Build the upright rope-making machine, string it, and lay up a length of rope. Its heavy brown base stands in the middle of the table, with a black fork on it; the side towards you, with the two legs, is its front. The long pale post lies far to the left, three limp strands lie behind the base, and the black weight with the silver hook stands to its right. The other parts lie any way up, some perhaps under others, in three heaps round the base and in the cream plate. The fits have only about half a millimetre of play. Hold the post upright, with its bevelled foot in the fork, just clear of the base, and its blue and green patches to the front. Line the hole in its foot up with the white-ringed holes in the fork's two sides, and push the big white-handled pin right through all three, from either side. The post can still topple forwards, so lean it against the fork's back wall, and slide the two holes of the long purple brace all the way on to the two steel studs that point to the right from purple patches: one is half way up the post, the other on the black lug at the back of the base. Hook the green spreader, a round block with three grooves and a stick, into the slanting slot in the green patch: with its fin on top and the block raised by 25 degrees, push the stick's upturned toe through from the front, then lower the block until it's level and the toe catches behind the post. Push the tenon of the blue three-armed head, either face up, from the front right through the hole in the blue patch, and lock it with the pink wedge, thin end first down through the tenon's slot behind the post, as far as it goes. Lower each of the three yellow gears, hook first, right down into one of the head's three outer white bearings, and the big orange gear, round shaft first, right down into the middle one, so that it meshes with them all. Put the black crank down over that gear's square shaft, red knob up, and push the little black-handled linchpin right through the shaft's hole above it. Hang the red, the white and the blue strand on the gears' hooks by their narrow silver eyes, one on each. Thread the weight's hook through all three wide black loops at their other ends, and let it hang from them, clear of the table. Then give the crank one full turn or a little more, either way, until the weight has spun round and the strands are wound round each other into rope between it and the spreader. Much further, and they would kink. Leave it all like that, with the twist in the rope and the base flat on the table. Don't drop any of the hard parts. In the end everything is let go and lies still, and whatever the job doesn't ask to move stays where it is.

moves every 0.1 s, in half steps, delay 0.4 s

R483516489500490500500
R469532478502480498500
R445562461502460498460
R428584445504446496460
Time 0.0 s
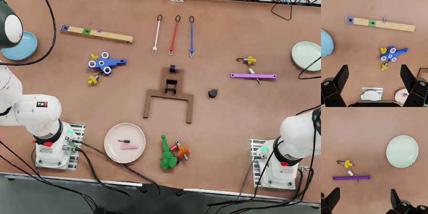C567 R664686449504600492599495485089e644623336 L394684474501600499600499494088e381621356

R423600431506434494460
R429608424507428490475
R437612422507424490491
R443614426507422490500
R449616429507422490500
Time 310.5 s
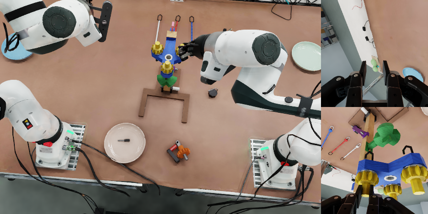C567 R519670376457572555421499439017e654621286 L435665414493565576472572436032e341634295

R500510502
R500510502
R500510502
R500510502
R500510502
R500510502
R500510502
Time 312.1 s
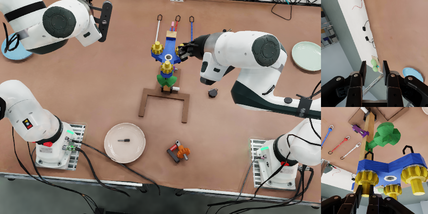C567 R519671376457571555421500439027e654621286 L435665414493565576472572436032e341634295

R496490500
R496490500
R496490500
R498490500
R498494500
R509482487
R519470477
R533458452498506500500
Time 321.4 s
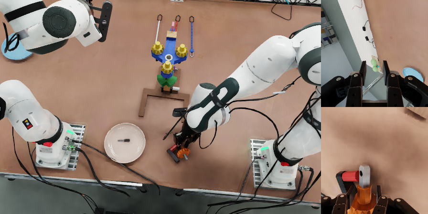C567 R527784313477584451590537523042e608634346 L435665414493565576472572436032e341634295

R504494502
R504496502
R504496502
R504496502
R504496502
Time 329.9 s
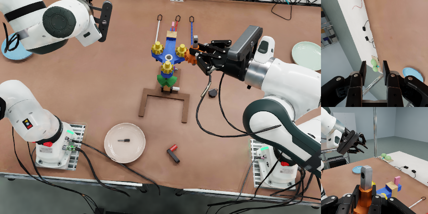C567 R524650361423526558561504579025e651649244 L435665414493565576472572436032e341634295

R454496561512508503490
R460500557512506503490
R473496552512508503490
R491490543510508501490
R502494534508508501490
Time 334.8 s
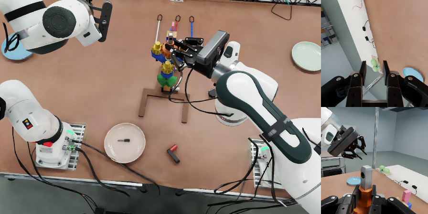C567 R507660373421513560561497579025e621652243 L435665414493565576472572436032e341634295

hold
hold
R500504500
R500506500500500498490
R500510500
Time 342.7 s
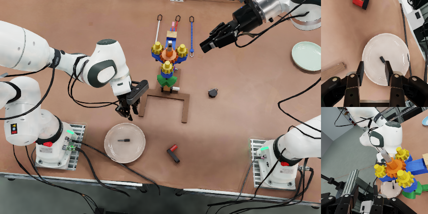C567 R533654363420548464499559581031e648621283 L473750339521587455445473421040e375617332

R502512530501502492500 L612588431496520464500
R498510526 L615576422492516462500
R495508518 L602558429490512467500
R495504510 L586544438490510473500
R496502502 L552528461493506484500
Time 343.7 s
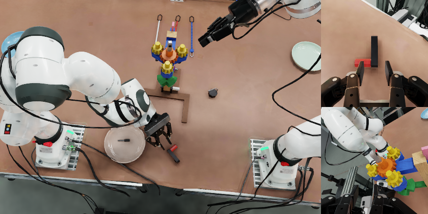C567 R533656369423552462501560580031e645619292 L510776314547565441422500437040e424631329

R504498496 L484498499
R504498496 L484498499
R504500496 L486498499
R504502498 L490496499
R504504498 L496494498
R504506498 L498492498
R502506498 L500492498
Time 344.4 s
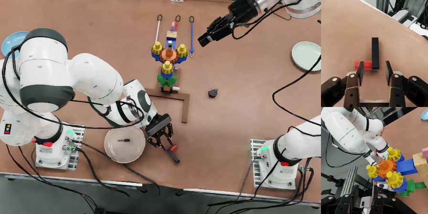C567 R533656369423552462501559580031e645619292 L511777314547565440422500438040e426632329

L500492496
L500494498
hold
hold
hold
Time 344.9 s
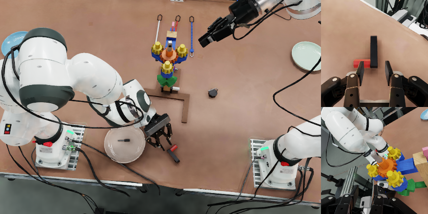C567 R533656369423552463501560580031e645619291 L510776314547564440422500438040e425632329

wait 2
L513514489
L525526478498500500500
L525528478
L530538474
L532546474
L535550476
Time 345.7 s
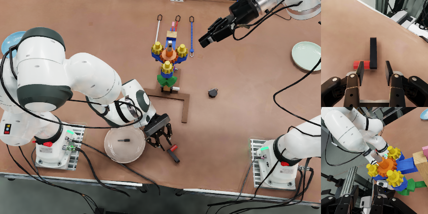C567 R533656369423552463501559580031e646619291 L510775313548564440422500438040e425631329

L531548482500502500500
L529546484
L527542488
L525540486
L523536488e535530482
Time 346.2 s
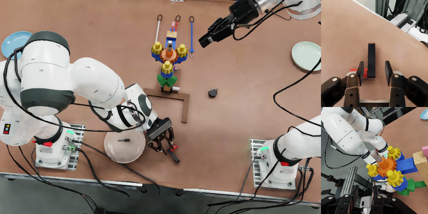C567 R533656369423552463501559580031e646619291 L513778308548563439422499437040e428633327

L523536488e533530480
L523536486
L523536486
L520532493
L518530499
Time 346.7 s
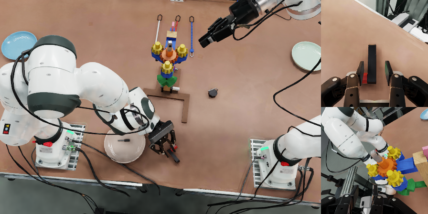C567 R533656369423552463501559580031e646619291 L515781306549563439422499437040e431636326

L516528501
L516524501
L514524501
L514524501
L512524501
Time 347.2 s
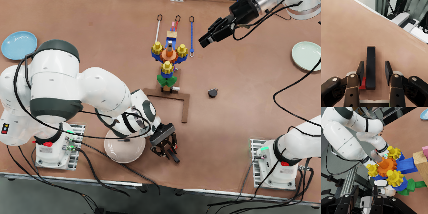C567 R533656369423552463501559580031e646619291 L516782305548563439422499437040e432637324

L510518501
L506512500
hold
L500496500
L496492500
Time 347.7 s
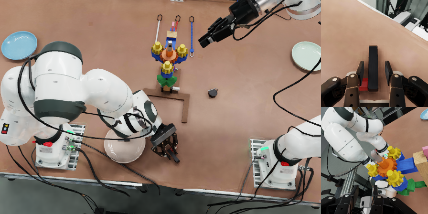C567 R533656369423552463501559580031e646619291 L517784305548563439422499438040e434638324

L496492500
L496492500
L496492500
L496492500
L496492500
L496492500
L496492500
L496492500
L494494500
L494496500
L496498500
L498500502
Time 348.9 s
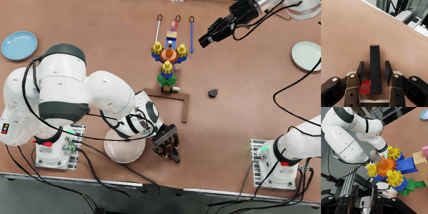C567 R533656369423552463501559580031e645619291 L518786305548563439422500438040e436640324

hold
L500502502500500500460
L500502502500500500460
L500502502500500500463
L500502502500500500480
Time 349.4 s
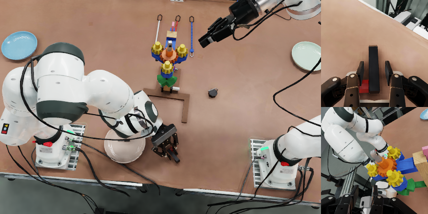C567 R533656369423552463501559580031e645619291 L518785304548563439422499438040e435639324

L500502500500500500483
L500502500500500500483
L500502500500500500483
hold
hold
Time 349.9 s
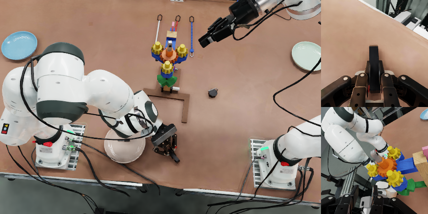C567 R533656369423552463501559580031e645619291 L518785305548563439422499438017e434638324

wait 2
L500482500
L500462500
L500438500
L500416498
L496426496
L492446495
L490470493
L490488493498502506490
L492494493499502508490
L493494492498502506490
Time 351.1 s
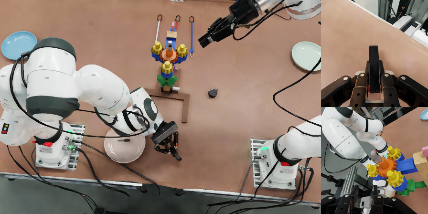C567 R533656369423552463501559580031e645619291 L519777306550562440422502437017e430635325

L498492494
L502492496
L502494496
L502496498
hold
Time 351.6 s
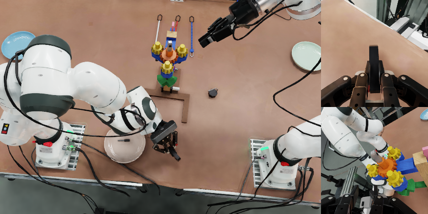C567 R533656369423552463501559580031e645619291 L518775305549563439422500438017e427633325

hold
hold
hold
hold
hold
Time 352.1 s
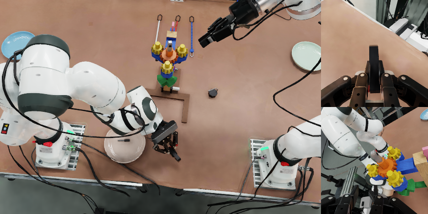C567 R533656369423552463501559580031e645619291 L518774304548563439422500438017e427633325

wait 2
L494478502504500500490
L490452505506498498490
L483410509512494495490
L475372510514490493490
L465346510517488491490
L456332507519488489490
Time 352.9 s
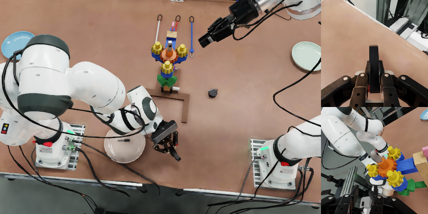C567 R533656369423552463501559580031e645619291 L518773305548564440422500438017e425632325

L448330505523488486490
L446334503525486486490
L444340502527484484490
L446344501529484484490
L448348503535484482490
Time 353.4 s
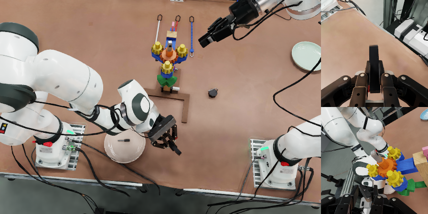C567 R533656369423552463501559580031e645619291 L516752308554568451426511434017e406622326

L448350505537482482490e326512481
L450356505539480479490e315530424
L447364513541478479490e302556358
L448374531547474479490e303586312
L447380544553472479490e312620288
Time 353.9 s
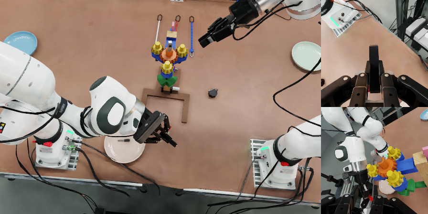C567 R533656369423552463501559580031e645619291 L509723309564571472435532431017e375617329

L445390550555470480490e334646286
L447398556553470483490
L454402557551470483490
L460404557549472483490
L468410558547472483490
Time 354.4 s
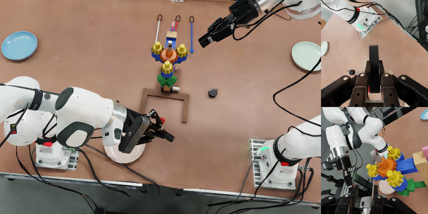C567 R533656369423552463501559580031e645619291 L503696309577564500451558435017e346628307

L474416558545472483490
L480420567545472483490
L485420573547472483490
L492420587547470485490
L496418596549470483490
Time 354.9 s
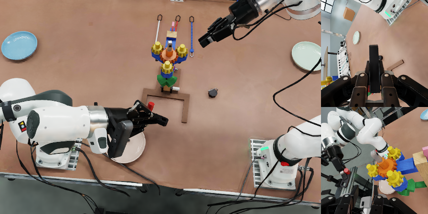C567 R533656369423552463501559580031e645619291 L497679317582550529469580449017e331652282

L505416612549470483490
L512416625547472481490
L516430621541476485490
L519442613533480490490
L523452601530486496490
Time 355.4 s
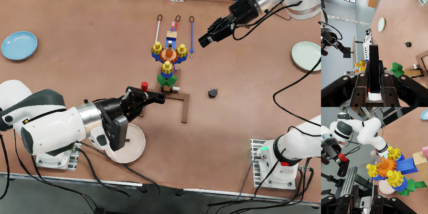C567 R533656369423552463501559580031e645619291 L495664332580529553486594470017e336667267

L522472567520492501490
L528478566516494503490
L537482570512496503490
L541478578512496501490
L541484570510498503490
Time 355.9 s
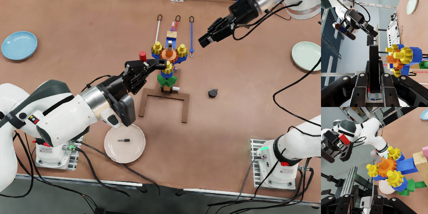C567 R533656369423552463501559580031e645619291 L495652350574509567499599488017e350670257

L542490565508498503490
L544494557506500504490
L541496549
L539498546504500504490
L534498534
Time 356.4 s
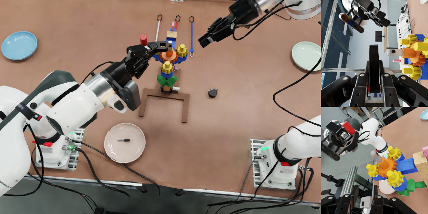C567 R533656369423552463501559580031e645619291 L496648362571500571502600497017e362664256

L530506524
L527510516
L525516510
L523518511
L519520513
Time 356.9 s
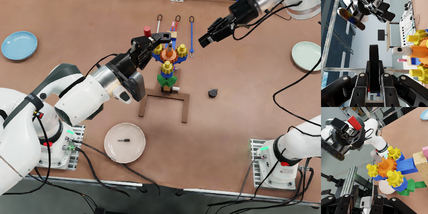C567 R533656369423552463501559580031e645619291 L499648369570498571503600500017e370658258

L517522517
L515518517
L513512517
L513508517
L511506515
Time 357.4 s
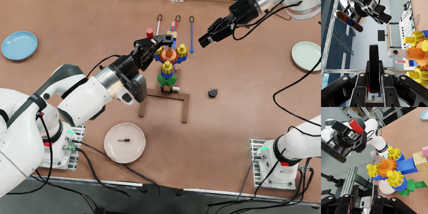C567 R533656369423552463501559580031e645619291 L500650368570498571501600502017e372657258

L513506515
L511506515
L511504515
L511502511
L510498505
L508494497
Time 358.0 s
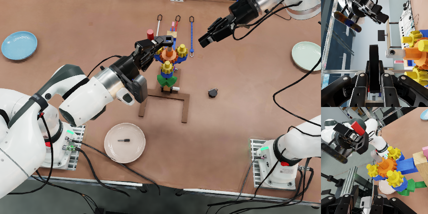C567 R533656369423552463501559580031e645619291 L501651369570498571501600502017e373657258

L506494496
L502494496
hold
hold
L496500500
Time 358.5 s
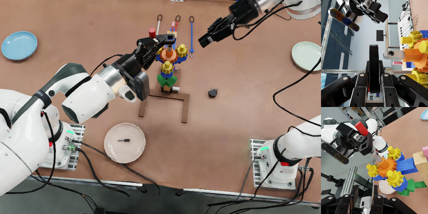C567 R533656369423552463501559580031e645619291 L502652371571499571502600499017e375654260

L496502500
L496502500
L496502500
L496502500
L496502500
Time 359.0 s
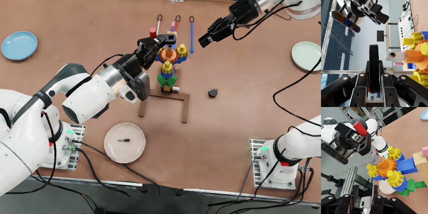C567 R533656369423552463501559580031e645619291 L503652371571499571501600500017e375654260

L496502500
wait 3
L496500498
L496500500500496502490
L496502502498494502490
L498500502500492504490
L500496500500490504490
L502492500502490504490
L502492502502490504490
L500492504504492502490
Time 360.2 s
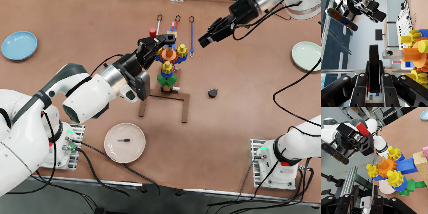C567 R533656369423552463501559580031e645619291 L502653372569502572499600498017e375655259

L500494506504494500490
L502492506
L502492506
L502490504
L502490504
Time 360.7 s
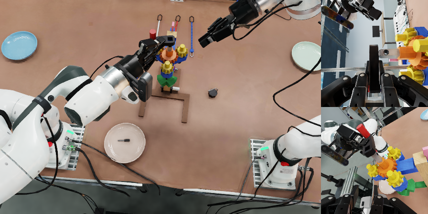C567 R533656369423552463501559580031e645619291 L502655372566505575496600498017e375659257

L502490502
L502490502
L502492502
L502494500
hold
hold
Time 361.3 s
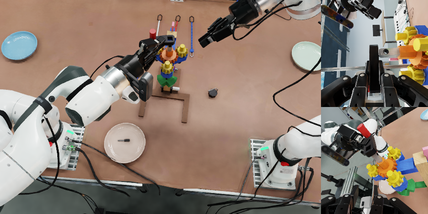C567 R533656369423552463501559580031e645619291 L502654372566504575496600499017e376660257

hold
hold
hold
hold
L500506500
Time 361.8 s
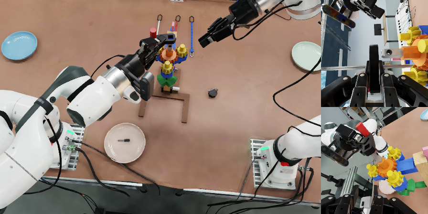C567 R533656369423552463501559580031e645619291 L502653372565503576497600499017e377661256

L500508500496500500490
L500510500
L500510500
L500510498
L500510498
L498510498
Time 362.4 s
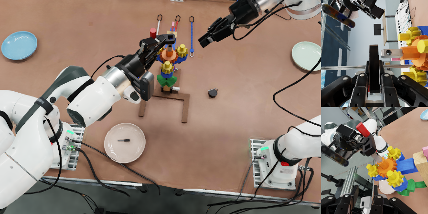C567 R533656369423552463501559580031e645619291 L502654372565503576497600498017e377661256

L498512500
L496510500
L496508500
L496506502
L494506502
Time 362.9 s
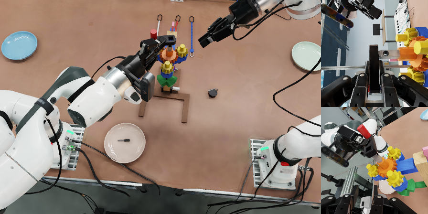C567 R533656369423552463501559580031e645619291 L503655372565504576497600497017e377661256

L494504502
L494504502
L494504502
L496504500
hold
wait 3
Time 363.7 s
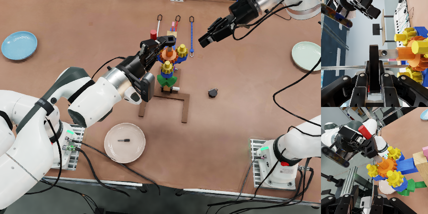C567 R533656369423552463501559580031e645619291 L502656372565504576497600497017e377661256

L500502498
L500508498
L500514498
L500518498
L500518498
L500520500
L500514500
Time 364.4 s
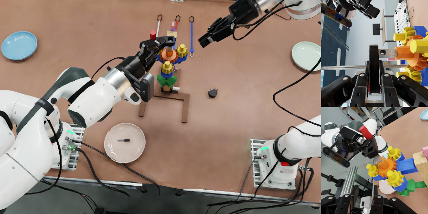C567 R533656369423552463501559580031e645619291 L502656372565504576497600497017e377661256

L502514500
L502514500
L502512500
L502514500
L502516502
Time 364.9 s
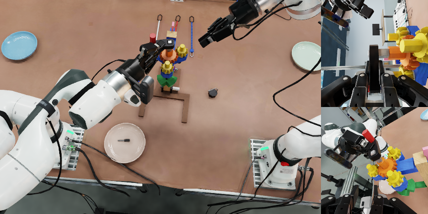C567 R533656369423552463501559580031e645619291 L502660372565504576497600497017e377662255

L502512502
L502512502
L504512502
L504514502
L504514502
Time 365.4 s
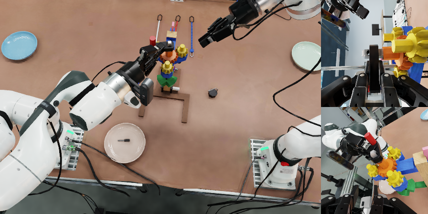C567 R533656369423552463501559580031e645619291 L502663372565504576497600497017e378662255

L504512504
L504512504
L504510504
L504510504
L504510502
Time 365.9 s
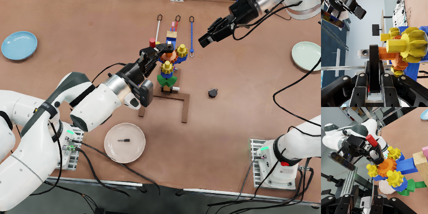C567 R533656369423552463501559580031e645619291 L502664372565504575497600498017e378663255

L504510502
L504510502
L504510500
L500500500500500500490
hold
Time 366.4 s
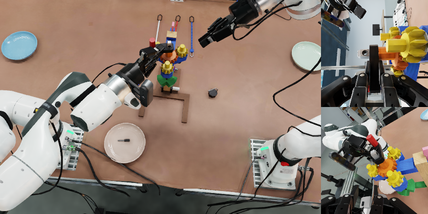C567 R533656369423552463501559580031e645619291 L502664372565503576498600498017e379663255

hold
hold
L500500500500500500514
L500500500500500500512
L500500500500500500512
hold
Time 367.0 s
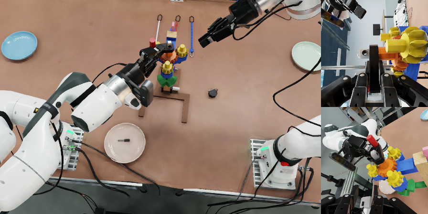C567 R533656369423552463501559580031e645619291 L502664372565503576498600498017e379664255

L498494502
L498492502
L498492502
L498492502
L498492502
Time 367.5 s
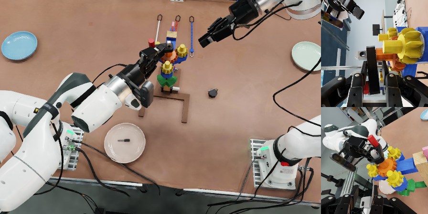C567 R533656369423552463501559580031e645619291 L502665372565503576498600498029e379664255

L500494500
hold
L489498483
L474498466
L454506445498500502500
L437514426496498502500
L438512434
